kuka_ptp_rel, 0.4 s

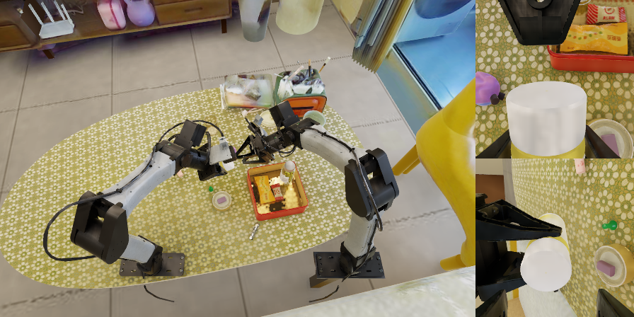R joints 30 108 80 -33 -60 29, 298 25 175, -21 87 -44, 17 -41 -89, 58. L joints -27 83 60 -37 24 43, 280 91 147, 22 -57 -79, -96 -26 -8, 41. Camera -154 30 977, 49 1 -87, 0 -100 -1

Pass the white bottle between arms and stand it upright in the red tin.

R: PTP_REL {A1 3.72, A2 1.33, A3 -0.29, A4 4.99, A5 2.47, A6 4.13}
R: GRIP(57.3)
L: PTP_REL {A1 -0.06, A2 0.03, A3 -0.14, A4 0.08, A5 0.18, A6 0.05}
L: GRIP(30.5)
